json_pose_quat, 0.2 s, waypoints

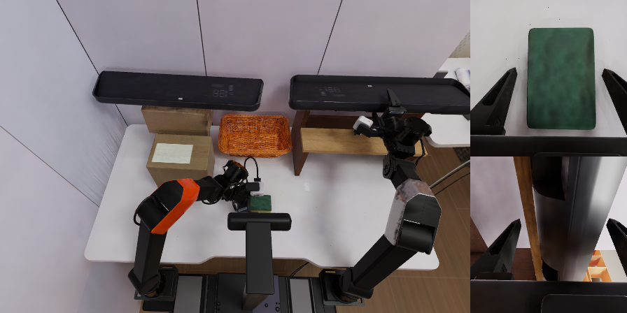R 495 -417 310, 100 -1 1, -1 0 100, 92. L 256 -31 27, 0 -70 -71, -100 0 0, 93. Camera -111 40 901, 55 2 -84, 2 -100 -1
{"right": {"position": [0.495, -0.417, 0.310], "rotation": [0.506, 0.502, 0.494, 0.499], "gripper": 0.092}, "left": {"position": [0.256, -0.031, 0.027], "rotation": [0.269, 0.655, -0.653, 0.270], "gripper": 0.093}}

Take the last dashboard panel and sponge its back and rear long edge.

{"right": {"position": [0.495, -0.417, 0.308], "rotation": [0.499, 0.502, 0.499, 0.501], "gripper": 0.094}, "left": {"position": [0.253, -0.029, 0.024], "rotation": [0.268, 0.656, -0.655, 0.263], "gripper": 0.094}}
